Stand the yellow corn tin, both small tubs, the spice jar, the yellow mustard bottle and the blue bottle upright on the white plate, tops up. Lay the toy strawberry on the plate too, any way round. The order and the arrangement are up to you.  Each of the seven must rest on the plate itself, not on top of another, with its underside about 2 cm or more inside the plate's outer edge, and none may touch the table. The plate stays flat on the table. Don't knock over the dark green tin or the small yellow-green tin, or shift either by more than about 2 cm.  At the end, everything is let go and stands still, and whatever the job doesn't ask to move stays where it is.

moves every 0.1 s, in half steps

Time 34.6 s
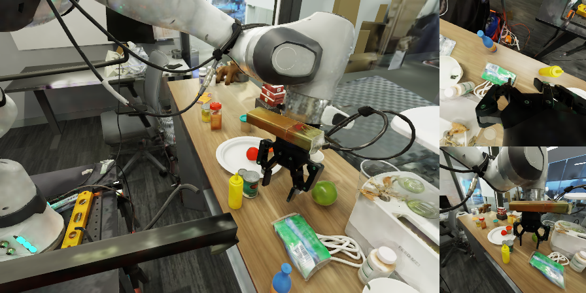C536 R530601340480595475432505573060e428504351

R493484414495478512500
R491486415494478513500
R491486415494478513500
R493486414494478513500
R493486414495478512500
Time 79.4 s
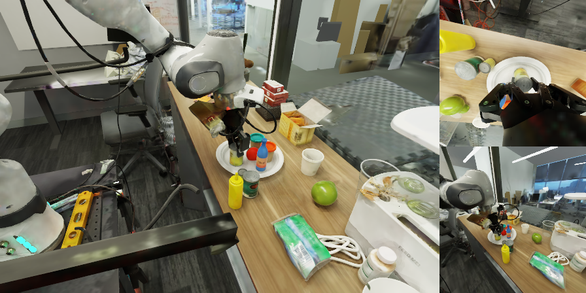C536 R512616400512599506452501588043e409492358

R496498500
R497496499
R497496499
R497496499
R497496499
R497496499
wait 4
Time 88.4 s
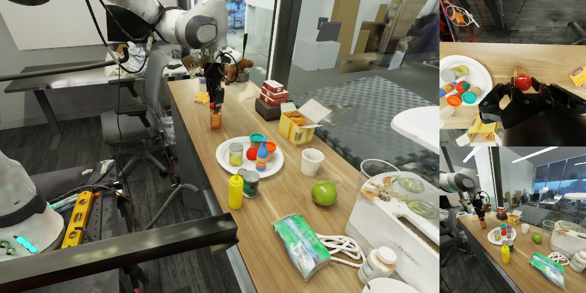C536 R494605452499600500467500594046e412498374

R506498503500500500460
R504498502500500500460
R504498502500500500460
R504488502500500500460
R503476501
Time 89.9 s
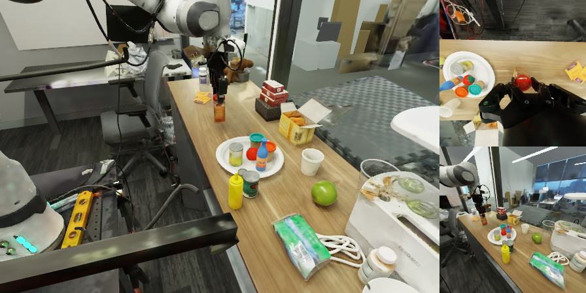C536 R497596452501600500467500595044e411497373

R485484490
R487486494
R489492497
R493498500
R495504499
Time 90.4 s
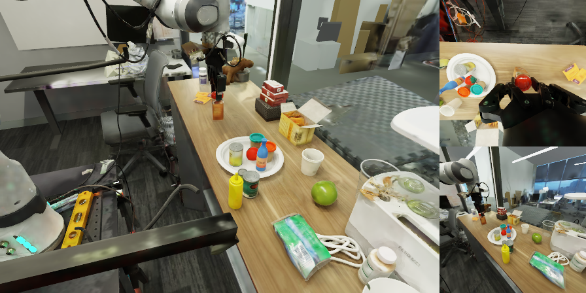C536 R495594451500600500467500594044e410496373

R496506498
R499506498
hold
hold
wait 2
R510500485
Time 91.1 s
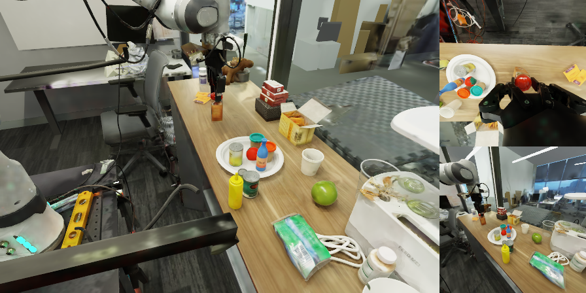C536 R495595451499600500467500594044e410496372

R519500470
R530500448
R538498434
R541498427
R542498426
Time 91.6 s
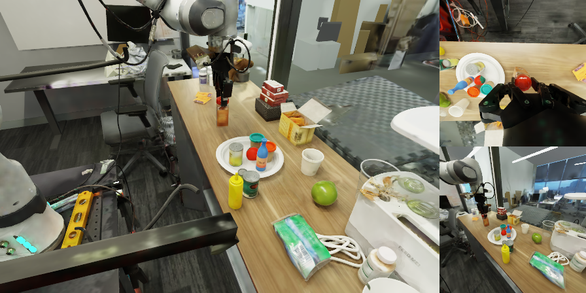C536 R500595442499600499467500594044e410495370

R541498427
R539500428
R537502429
R537504429
R540508430
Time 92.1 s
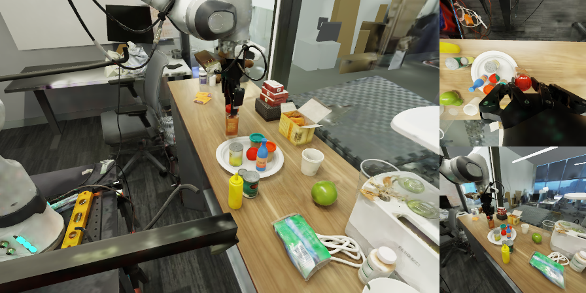C536 R509595425498600499467500595044e411494365

R539510435
R529510455
R522518466
R515522477
R513526483
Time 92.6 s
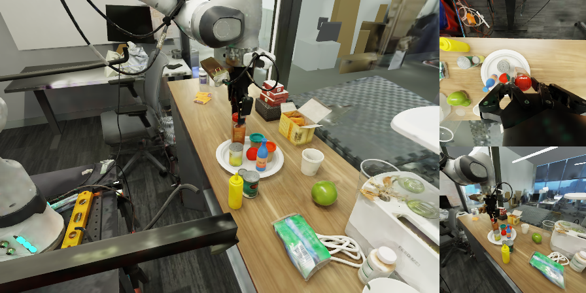C536 R513597415498600499467500595044e412494363

R511526487
R510526494
R510526501
R510526506
R510528508
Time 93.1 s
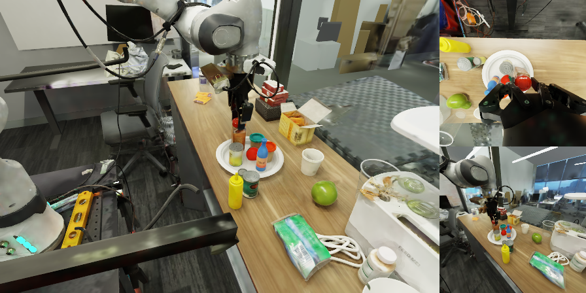C536 R513600413499600500467500595044e412494362

R511530507
R511530507
R511524507
R512518509
R512512509
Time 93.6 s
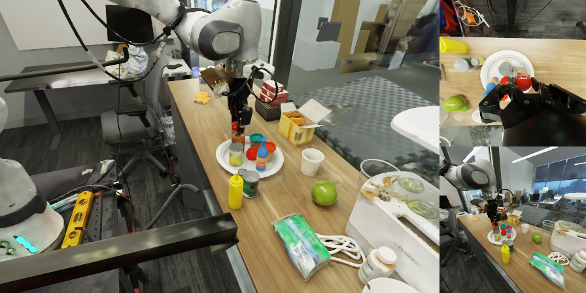C536 R513603413499600500467500595044e413495363

R514510508
R514510508
R512510509
R511508507
R509506507
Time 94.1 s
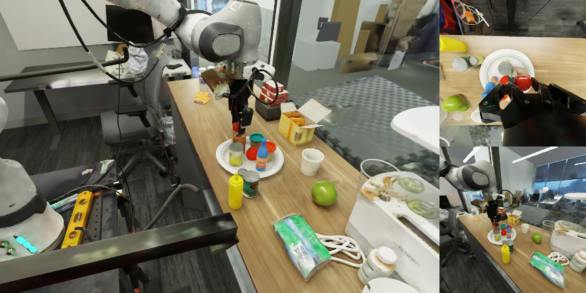C536 R513604413499600500467500594044e413495363

R508502505
R506498503
R506498503
R504498502
hold
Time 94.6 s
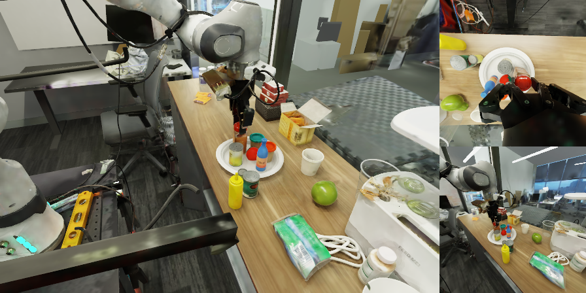C536 R514604414500600501467499594044e414495363

hold
hold
hold
hold
R497498499497500499515
R497498499497500499515
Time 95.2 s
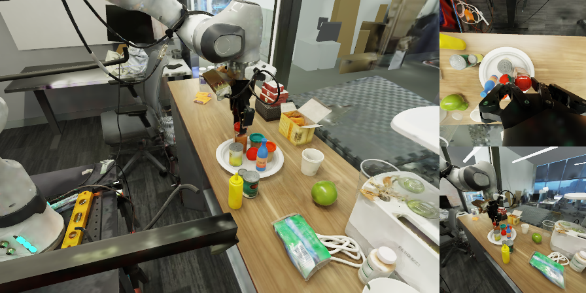C536 R515604414500600501467499594047e414496363

R497498499497500499515
R498500497500502500510
R497502495
R497502495
R497482495
R497464495
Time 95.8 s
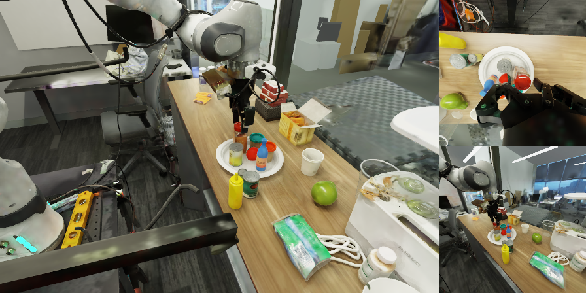C536 R515603414500600500466500594059e414495363

R495442480498506501500
R493424465498508501500
R490440439500510500500
R487464419500510500500
R482488406501510502500
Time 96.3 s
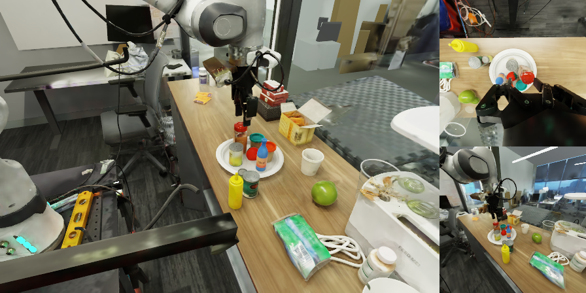C536 R516594407501600499471501596059e410493360

R474502401502508503500
R472506401504506502500
R472506405504506500500
R471504408506506499500
R473504411506506499500
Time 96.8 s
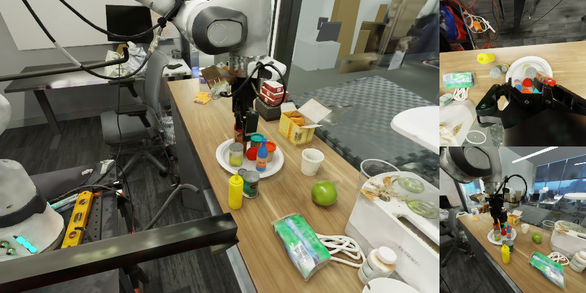C536 R514595388499600497477503597059e406490356

R474504413508506498500
R474504413507506496500
R477506414507506496500
R476506416507506496500
R480504442507504496500
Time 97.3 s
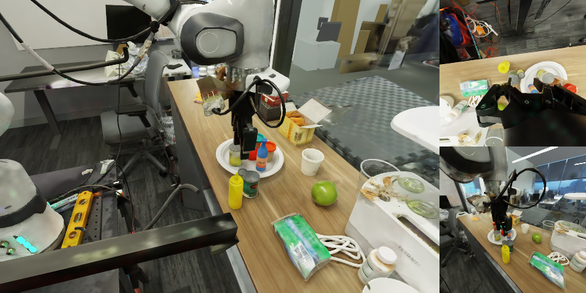C536 R512595370498600497482503598059e402488352

R481504451507504496500
R484502461507502496500
R485504462507502496500
R486504464507502496500
R489502477507502496500
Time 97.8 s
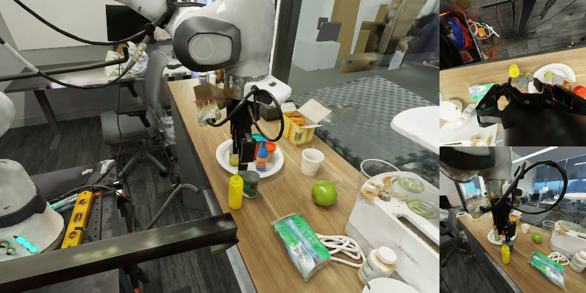C536 R511596362498600496484503599059e400487350

R489502481507500496500
R489502486509498495500
R489502486509498495500
R490502483507498496500
R490502483506500494500
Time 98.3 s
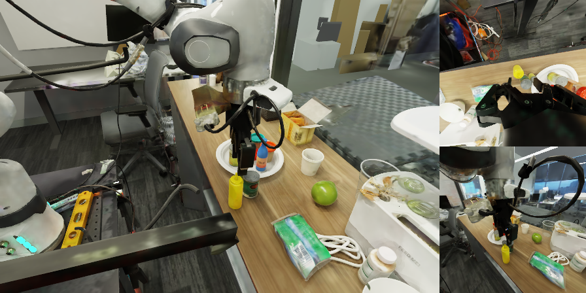C536 R510596358498600497485503599059e400487349

R491502484506500494500
R491502489506498494500
R490502494507498496500
R492502498507498496500
R491502501507498496500
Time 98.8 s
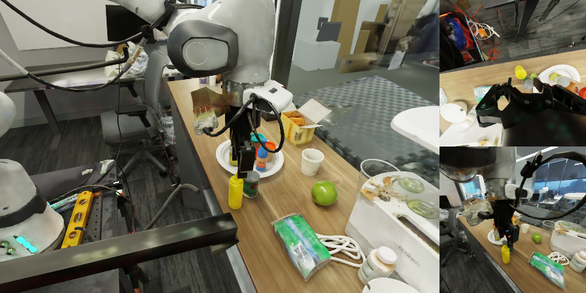C536 R510596356498600497485503599059e399487349

R492502502507498496500
R492502502507498496500
R493500500504500495500
R493500500
R496498500
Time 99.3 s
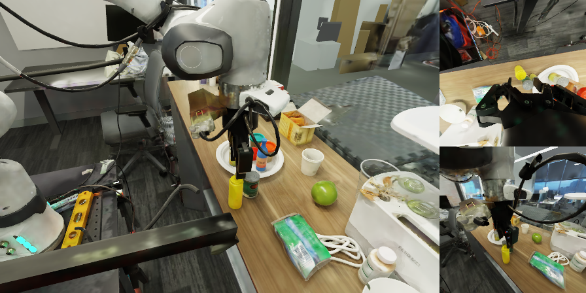C536 R509596356500600499485501599059e398486348

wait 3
R504502502
R503502501
R503502501
R503502501
R503502501
R503502501
R503502501
R503502501
R503502501
R503502501
R503502501
R503502501
hold
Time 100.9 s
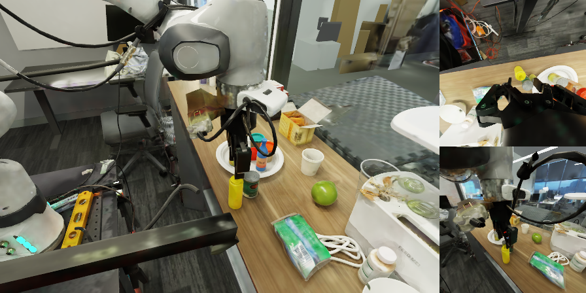C536 R509596356500600500485500599059e397486348

R504500502
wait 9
R500516500
R500534500
R500556500
R500572500
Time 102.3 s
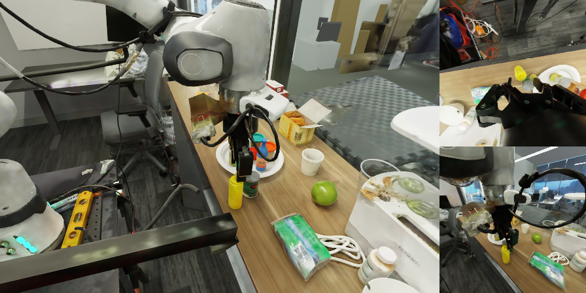C536 R510600357500600500485500599059e400487349

R496568500
R493560500
R492542498
R490528499
R490516499
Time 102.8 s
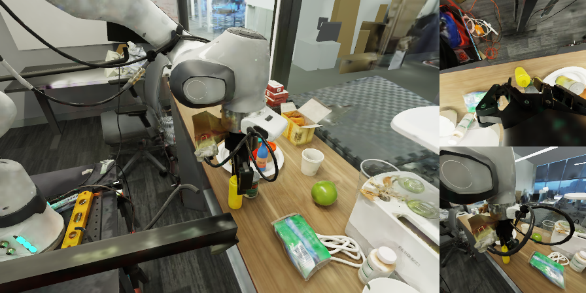C536 R511610357499600499484501599059e405489349

R490508499
R490504499
R489502497
R489502497502500499490
R487502498502500499490
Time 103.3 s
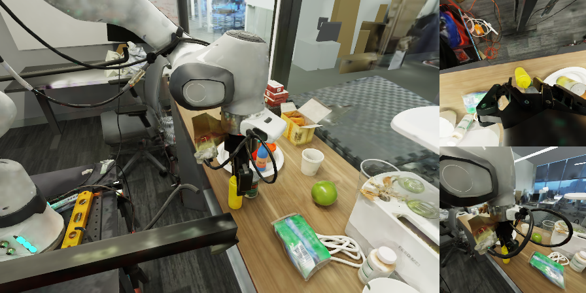C536 R510611357500600499484501599057e405489349

R490498499502500499460
R492496498502500499460
R495492499500500500460
R496492498500500500462
R497494499500500500471
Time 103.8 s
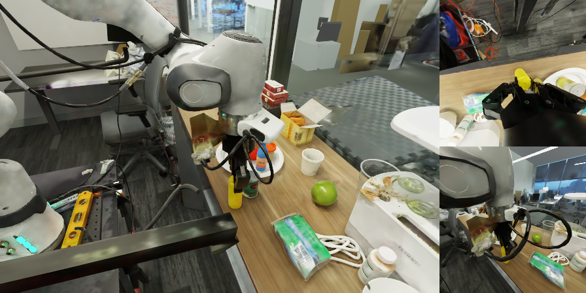C536 R509611357500600500485500599028e404489349

R497498499501500502472
R499490498501500502472
R499478498501498502472
R498456501
R497438502
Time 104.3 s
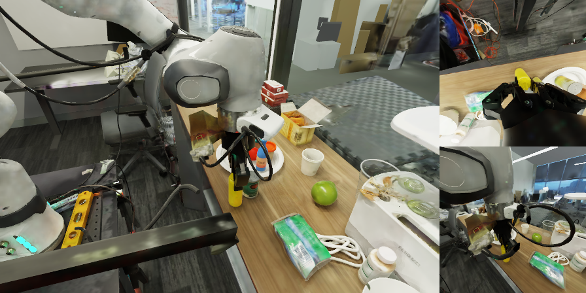C536 R509608357501600500485500599028e402488349

R493438509
R494442513
R495464512
R498480513
R500494512
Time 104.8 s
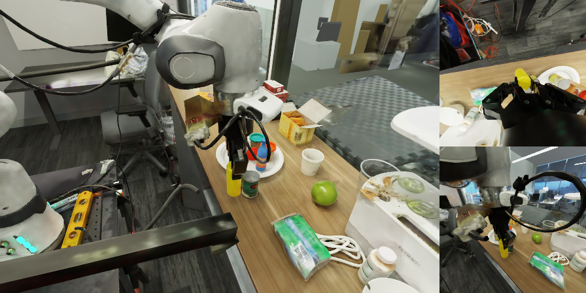C536 R508600357502600500485500599028e397486348

R502498511
R502500511
R503500510
R505498509
R509498507
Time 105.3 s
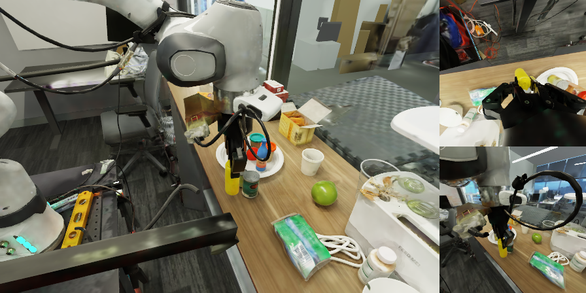C536 R507599358500600500484500599028e397486349

R509502504
R507504500
R504506500
R502504499
hold
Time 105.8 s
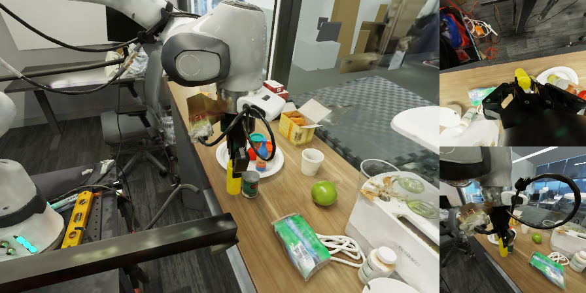C536 R508600359499600500484500599028e398487349

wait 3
R489488513500508500490
R480478526500514500490
R473464548499522498490
R470450567499528498490
R482452580499532498490
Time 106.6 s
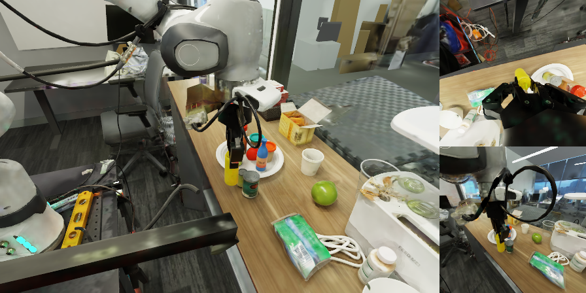C536 R507596366499600501493499600028e397486350

R496456584499534498490
R519472579497536499490
R536486576497536499490
R552502569498536501490
R565516566497536502490
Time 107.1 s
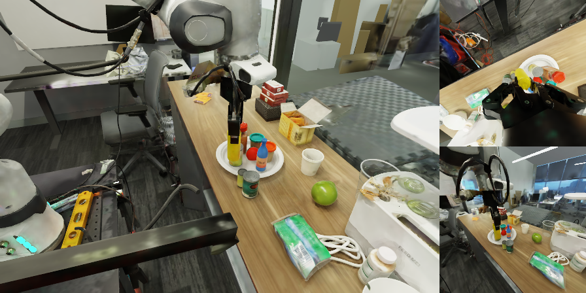C536 R509590380501600501512499599028e397486352

R566540556497536502490
R561558548497534502490
R546552531496526500490
R537554520496520500490
R533548513496516498490
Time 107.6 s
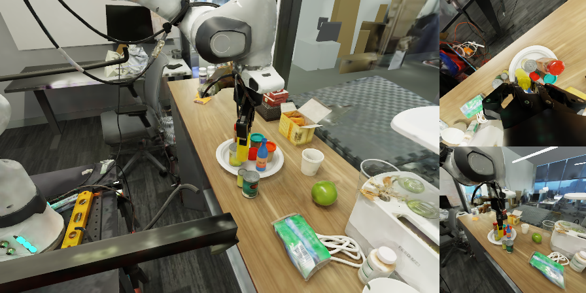C536 R516599389497600501530499595028e409492356

R529546511497514495490
R527542510496512493490
R523530507496510493490
R518524503496506493490
R518520499496504493490
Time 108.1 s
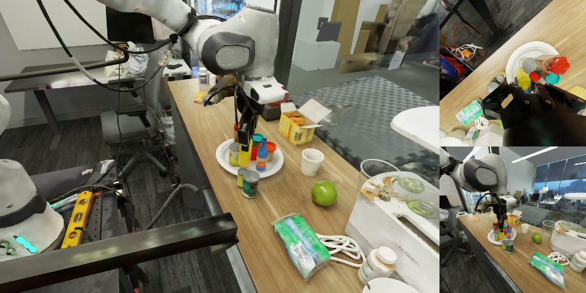C536 R518605391497600502535499594028e413494358

R517520497496502493490
R514522496496502493490
R514526496495502496490
R513526495495502496490
R513522495496502493490
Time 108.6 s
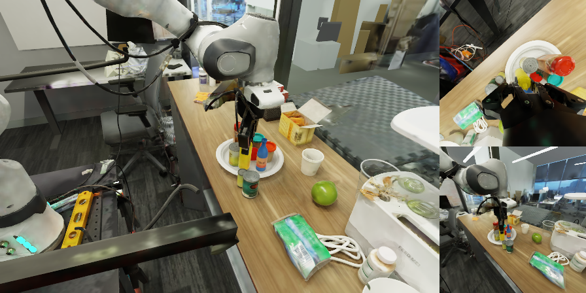C536 R519608391497600502535500594028e415495358

R514514496496502493490
R513508495496502493490
R510506494496502493490
R510504494496502493490
R510504494496502493490
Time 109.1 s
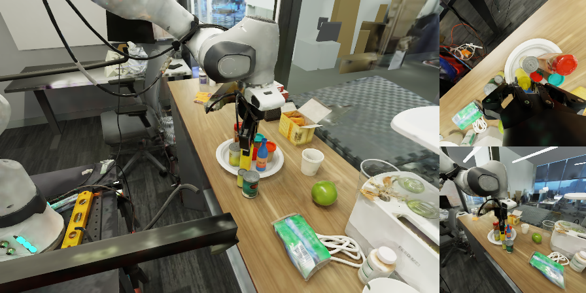C536 R519609391498600501535500594028e415495358

R507506496497502495490
R502506496
R498504497
R496502498
R496500498
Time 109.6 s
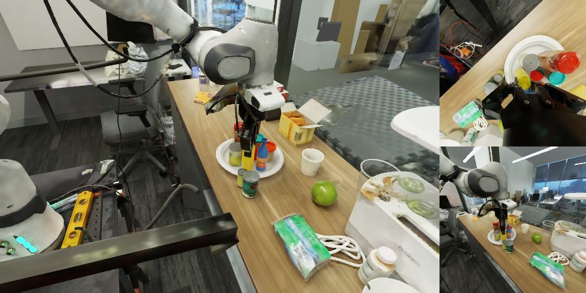C536 R521610391500600500536500593028e416496359

R496498498
R496498498
R497498499
R497496499
R497496499
R497496499
R497496499
R497496499
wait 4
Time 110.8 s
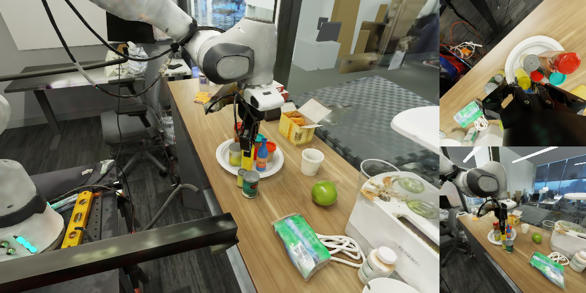C536 R520610391500600500536500593028e415495359

hold
hold
R500500500500500500523
R500500500500500500523
R500500500500500500523
R500500500500500500517
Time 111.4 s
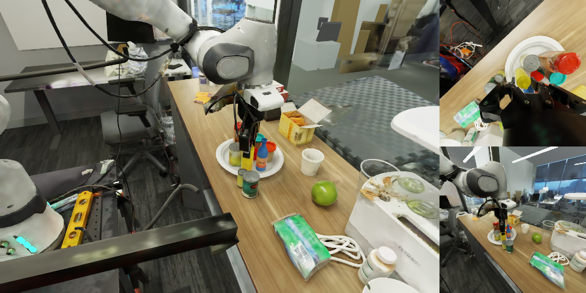C536 R520610391500600500536500593047e415495358

R500500500500500500508
hold
R500484500
R500470500
R500436500
R496406500
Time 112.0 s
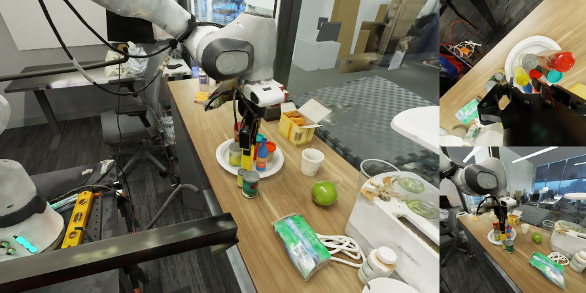C536 R520606391501600500536499593051e413494358

R489386497499500503522
R486374496498500504522
R485394497499500505529
R486416496499500505521
R493454500500500504512
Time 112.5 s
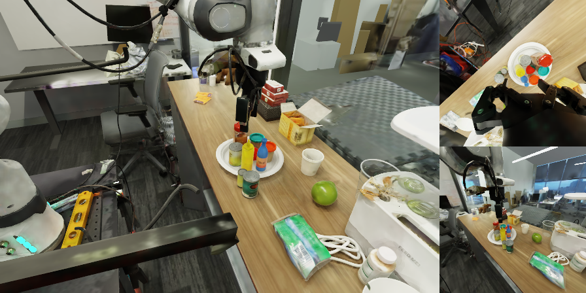C536 R518586390502600500536499593081e405490356

R498480501
R499496503
R499502503500500507500
R500502504500500507500
R502502503
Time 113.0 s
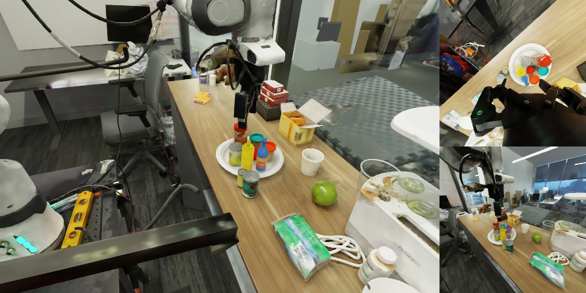C536 R517585389501600499536500593083e404489356

R506500506
R509500507
R509502507
R506502506
R504502502
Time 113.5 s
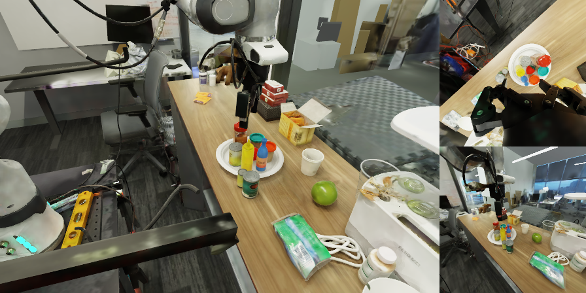C536 R518585390499600499536501593083e406490356

hold
hold
hold
hold
hold
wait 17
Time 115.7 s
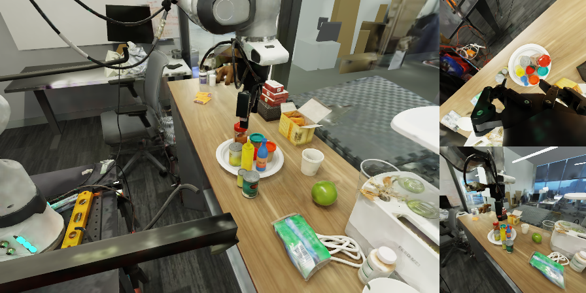C536 R518585390499600500536501593083e406490356

hold
hold
hold
hold
hold
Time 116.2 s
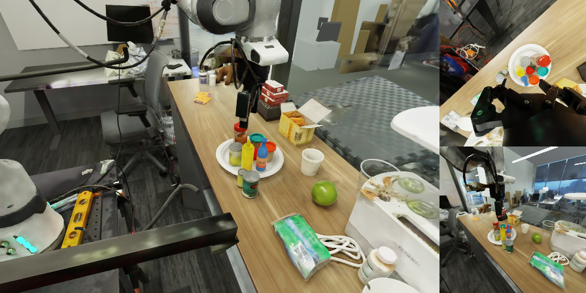C536 R518585390499600500536501593083e406490356

done
